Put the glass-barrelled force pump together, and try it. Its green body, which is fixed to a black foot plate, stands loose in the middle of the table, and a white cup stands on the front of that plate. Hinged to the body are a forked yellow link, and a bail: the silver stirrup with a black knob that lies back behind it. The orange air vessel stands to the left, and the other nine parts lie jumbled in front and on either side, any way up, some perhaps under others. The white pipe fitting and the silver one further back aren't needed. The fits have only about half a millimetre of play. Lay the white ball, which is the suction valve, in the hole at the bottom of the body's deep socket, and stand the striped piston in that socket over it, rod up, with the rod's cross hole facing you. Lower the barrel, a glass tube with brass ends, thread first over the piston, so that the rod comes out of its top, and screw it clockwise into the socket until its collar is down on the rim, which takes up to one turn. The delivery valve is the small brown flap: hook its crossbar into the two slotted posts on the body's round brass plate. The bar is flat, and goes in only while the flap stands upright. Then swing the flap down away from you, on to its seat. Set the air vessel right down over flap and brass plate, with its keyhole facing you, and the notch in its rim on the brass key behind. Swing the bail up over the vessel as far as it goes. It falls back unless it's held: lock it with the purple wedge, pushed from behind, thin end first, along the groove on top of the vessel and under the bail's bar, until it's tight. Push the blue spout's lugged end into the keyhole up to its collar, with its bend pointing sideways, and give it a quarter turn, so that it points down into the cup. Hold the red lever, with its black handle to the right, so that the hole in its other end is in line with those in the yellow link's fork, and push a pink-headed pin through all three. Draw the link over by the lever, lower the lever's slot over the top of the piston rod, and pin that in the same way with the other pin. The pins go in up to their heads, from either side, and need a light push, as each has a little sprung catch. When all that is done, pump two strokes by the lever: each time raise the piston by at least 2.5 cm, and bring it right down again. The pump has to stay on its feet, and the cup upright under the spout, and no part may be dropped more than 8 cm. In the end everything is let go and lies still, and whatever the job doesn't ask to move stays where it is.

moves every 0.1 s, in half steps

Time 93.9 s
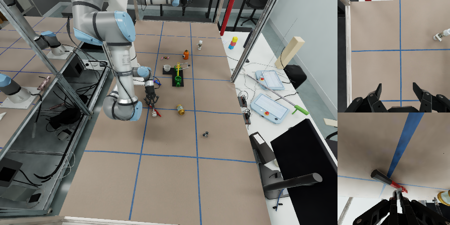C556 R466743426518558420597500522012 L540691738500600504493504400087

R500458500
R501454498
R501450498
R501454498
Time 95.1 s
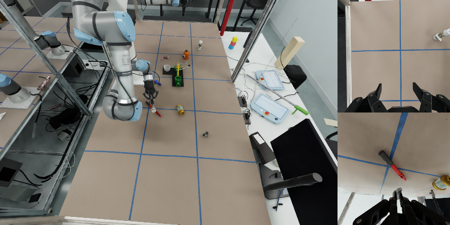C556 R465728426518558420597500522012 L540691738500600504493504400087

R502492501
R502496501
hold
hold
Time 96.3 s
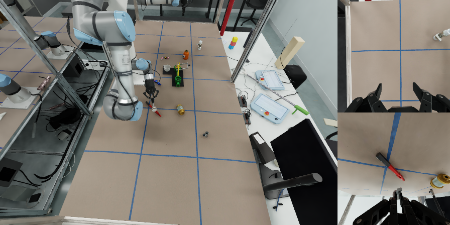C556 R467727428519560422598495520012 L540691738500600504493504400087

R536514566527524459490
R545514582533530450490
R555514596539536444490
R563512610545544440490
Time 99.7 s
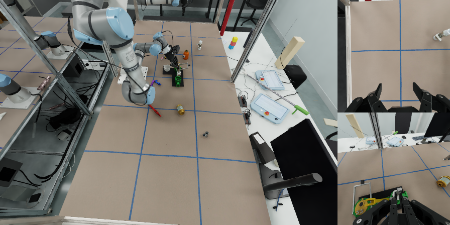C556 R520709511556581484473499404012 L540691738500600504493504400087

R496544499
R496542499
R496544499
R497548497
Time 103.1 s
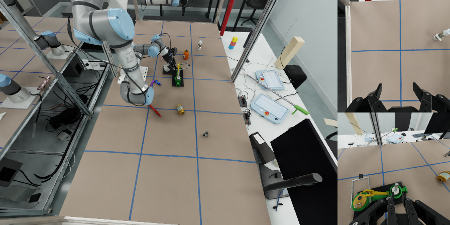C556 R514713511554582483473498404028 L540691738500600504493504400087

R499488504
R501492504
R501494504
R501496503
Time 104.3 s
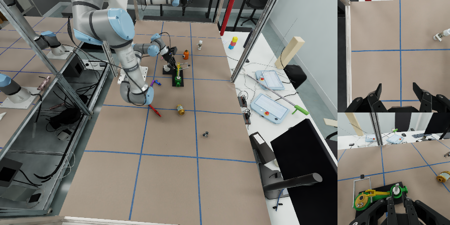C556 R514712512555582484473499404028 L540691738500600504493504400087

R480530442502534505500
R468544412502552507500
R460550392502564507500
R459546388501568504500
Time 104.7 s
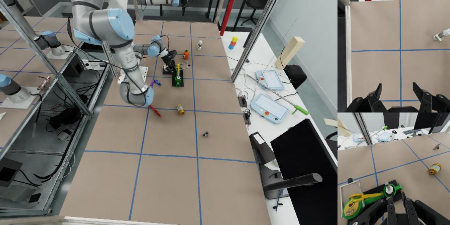C556 R511716505550583477459499409028 L540691738500600504493504400087

R464536404501558504500
R476524432499542502500
R486514457499526502500
R492508476500514500500
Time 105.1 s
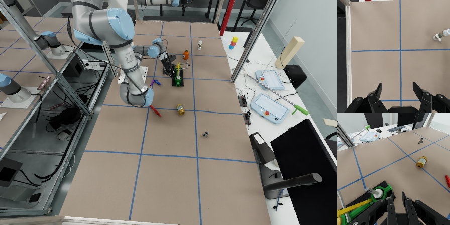C556 R507720495542584466439499421028 L540691738500600504493504400087

R497504486500506500500
R499502491
R500502494
R499502496
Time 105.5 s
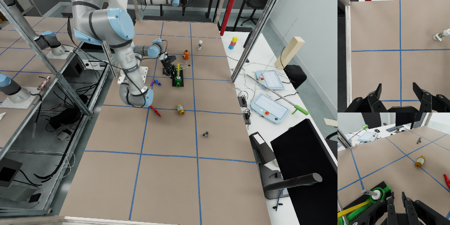C556 R507720493541584466437499422028 L540691738500600504493504400087

hold
hold
hold
R511512470498510499500
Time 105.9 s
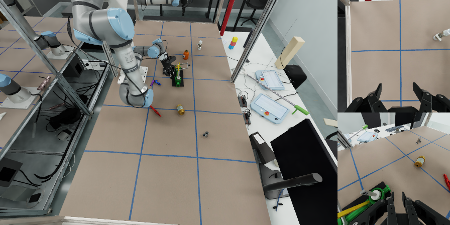C556 R507720493541584465437499422028 L540691738500600504493504400087

R536538394496534499500
R562566291491568495500
R557562304493564495500
R563572236490586492500
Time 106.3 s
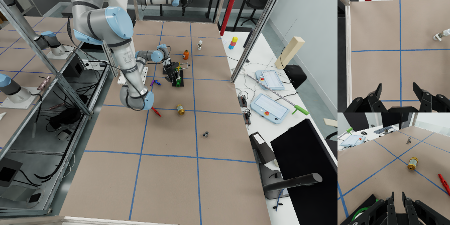C556 R513726475534583456423498436028 L540691738500600504493504400087

R544552295492566493500
R540552264490576492500
R529542289492566493500
R519530341494550494500
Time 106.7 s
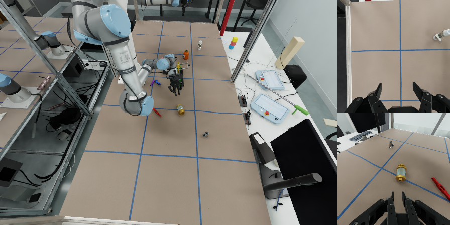C556 R518732448522580444408499462028 L540691738500600504493504400087

R512520394495534496500
R506510443497518497500
R504506472498510499500
R500502487
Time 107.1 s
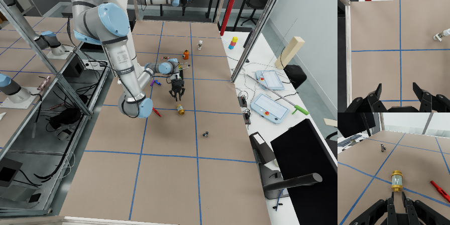C556 R519734439517579441404500472028 L540691738500600504493504400087

R500502494
hold
hold
hold
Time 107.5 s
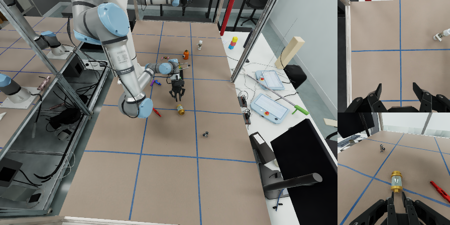C556 R519734438516579441404499473028 L540691738500600504493504400087

hold
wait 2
R503508497501500498539
R504518489501500498539
R507528481501500498539
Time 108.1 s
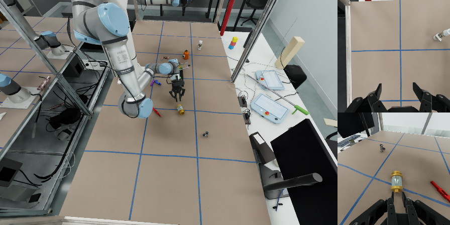C556 R519734438516579441404500473028 L540691738500600504493504400087

R507536475498502499538
R507534475498502499525
R508536473498502499510
R508536471
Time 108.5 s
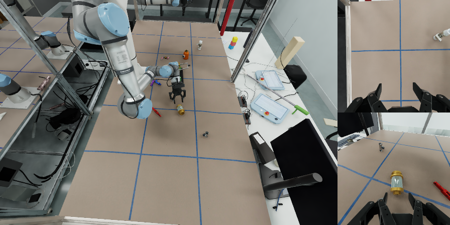C556 R520739435516579440404500474067 L540691738500600504493504400087

R511538470
R511538470
R509530476
R506528477
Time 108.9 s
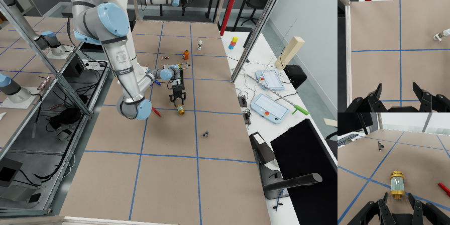C556 R521743432516579440403500474067 L540691738500600504493504400087

R506526477
R505520480
R505514487
R503508491
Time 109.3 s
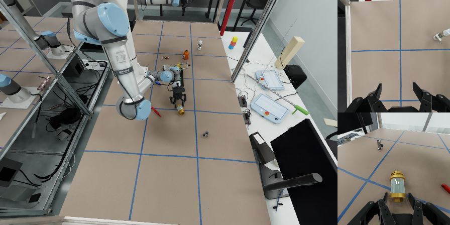C556 R521746430516578440403500474067 L540691738500600504493504400087

R502504494
R501502496
hold
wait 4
R500500500500500500460
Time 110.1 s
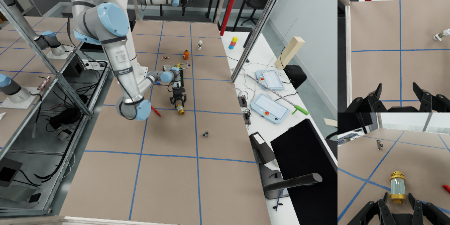C556 R522746429516578440403500474067 L540691738500600504493504400087

R500500500500500500460
R500500500500500500460
hold
R500500500500500500460
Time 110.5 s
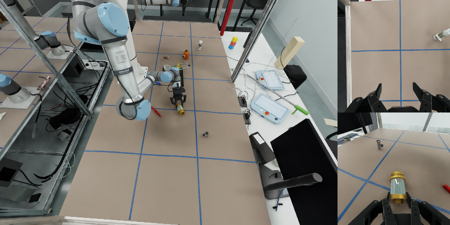C556 R522746429516578440403500474051 L540691738500600504493504400087

R500500500500500500460
R500500500500500500460
R500500500500500500460
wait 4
R500488500
R500476500
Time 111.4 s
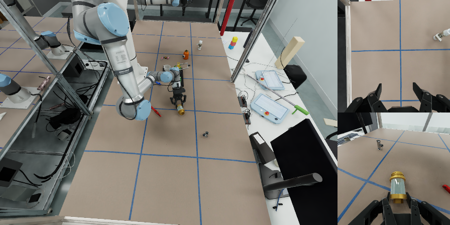C556 R522746429516578440403500474051 L540691738500600504493504400087

R500474500
R499464502
R499460502
R499456502
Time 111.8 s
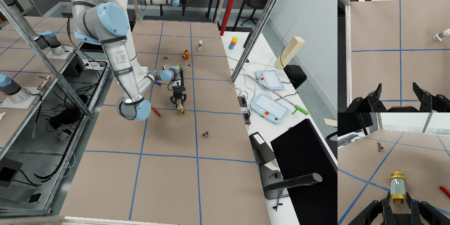C556 R522742429516578440403500474051 L540691738500600504493504400087

R499452502
R499456502
R499468502
R500478500
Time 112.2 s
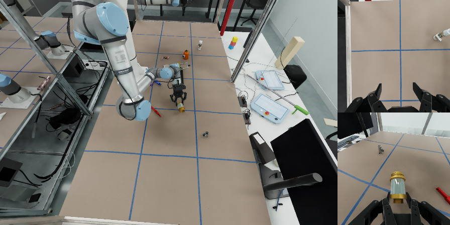C556 R521737429516578440403500474051 L540691738500600504493504400087

R500488500
R500494500
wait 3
R502498507503500499490
R508500526511504493490
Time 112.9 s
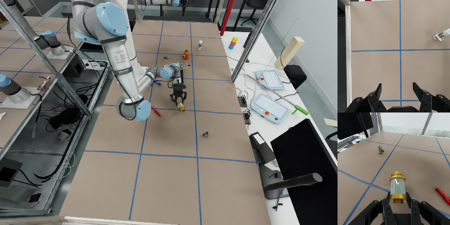C556 R522736429516579440403500474051 L540691738500600504493504400087

R518500555524508485490
R530496594540514476490
R539488633556520467490
R548474670574524460490
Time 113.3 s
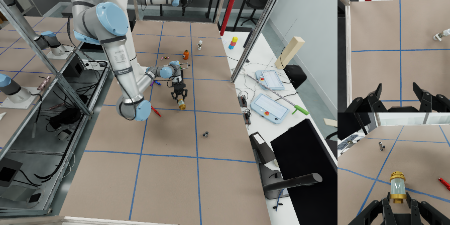C556 R524736439521585451403512480051 L540691738500600504493504400087

R549456700588530457490
R550432724600532459490
R543406741609536463490
R530418689586526473490
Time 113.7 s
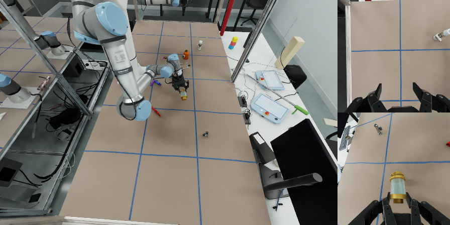C556 R530730464532593483406533501051 L540691738500600504493504400087

R522398693591526477490
R512378691593526482490
R503354699603526486490
R492332699607524492490
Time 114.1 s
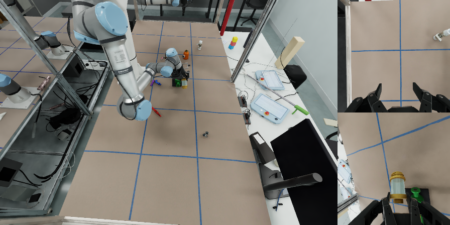C556 R532716486540591515410535525051 L540691738500600504493504400087

R482322687606520495490
R473324665597516501490
R468336637586510503490
R469360606570506506490
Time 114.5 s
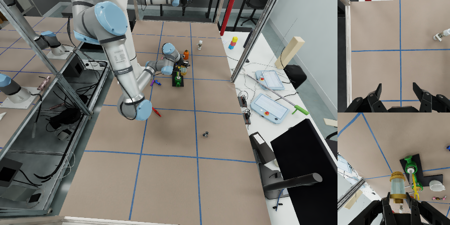C556 R530696507543577546413522544051 L540691738500600504493504400087

R473394575552504504490
R481430546533502503490
R488458528518500502490
R495478515510500501490
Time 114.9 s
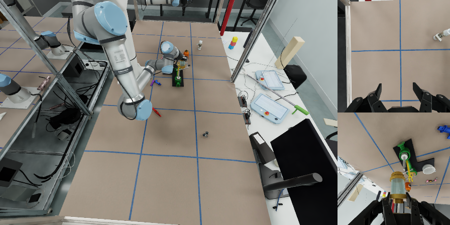C556 R527687513542570558413513548051 L540691738500600504493504400087

R497488509
R498492506
R498494506
R499496504
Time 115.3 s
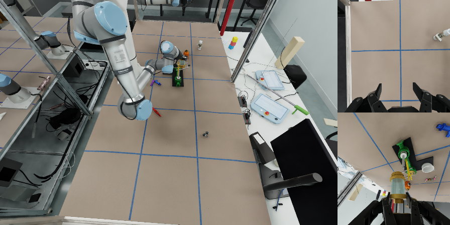C556 R527686514542569559413512548051 L540691738500600504493504400087

R499498502
R499500502
hold
R498506499502500501490
R492514499510502501490
R483526494520502503490
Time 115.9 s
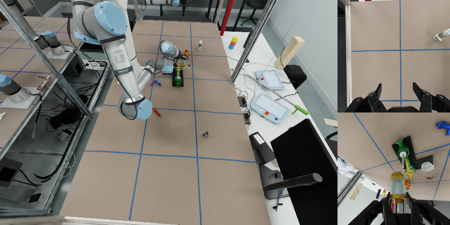C556 R527685515542567561413511548051 L540691738500600504493504400087

R474540489528504506490
R468542482531504507490
R471538481530502506490
R478528484521502506490
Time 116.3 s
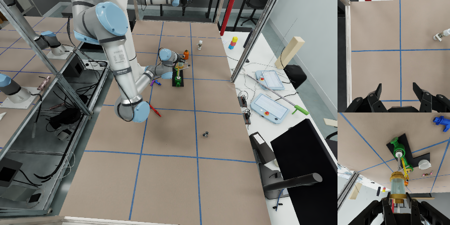C556 R524689514542560568414503550051 L540691738500600504493504400087

R485520488513500505490
R492514493506500502490
R496510494
R497508497
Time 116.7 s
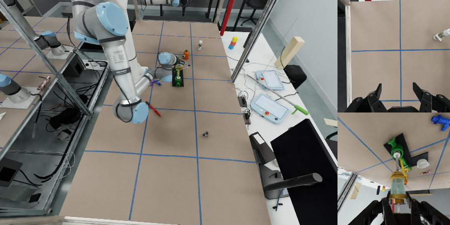C556 R522690513541558571414500550051 L540691738500600504493504400087

R499508497
R499506497
R499504497
hold
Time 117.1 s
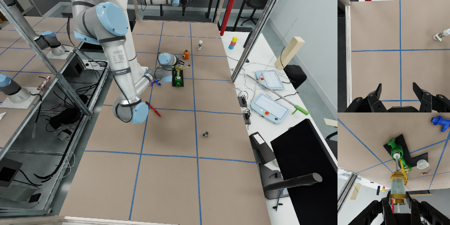C556 R522691512541558571414500550051 L540691738500600504493504400087

hold
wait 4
R501510503
R501522503
R501534504501498503490
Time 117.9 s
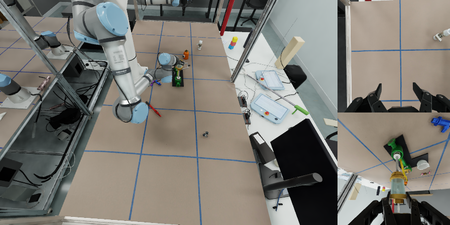C556 R522692512541558570414500550051 L540691738500600504493504400087

R501534504
R501538504
R499542504
R499546502
